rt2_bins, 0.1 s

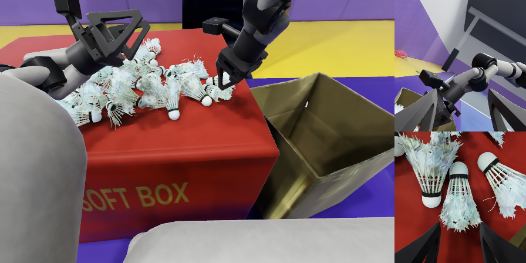R 478 -25 491, 27 27 -93, 73 -68 1, 42. L 443 153 635, 26 -87 42, -85 0 53, 54. Base. Camera 61 59 750, 69 -2 -72, -2 -100 0

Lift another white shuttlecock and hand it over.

0 129 129 126 128 128 128 131 128 128 128 128 128 128 100 128 128 128
